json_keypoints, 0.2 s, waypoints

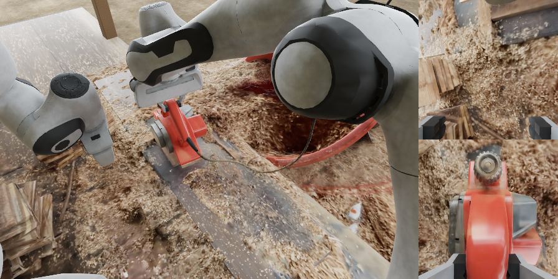R 577 129 219, -5 -3 -100, 43 -90 0, 32. L 495 350 170, 35 20 -91, -80 -45 -41, 78. Camera -60 25 725, 69 0 -72, -4 -100 -3
{"right": {"points": [582.6, 132.0, 339.0, 565.7, 152.3, 219.1, 588.0, 105.4, 219.3]}, "left": {"points": [452.7, 326.0, 279.6, 456.5, 327.8, 150.1, 534.2, 371.7, 189.8]}}

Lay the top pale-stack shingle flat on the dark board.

{"right": {"points": [595.2, 148.1, 366.3, 590.5, 157.3, 246.4, 599.1, 139.3, 246.3]}, "left": {"points": [452.7, 326.1, 279.6, 456.4, 327.8, 150.1, 534.3, 371.8, 189.9]}}
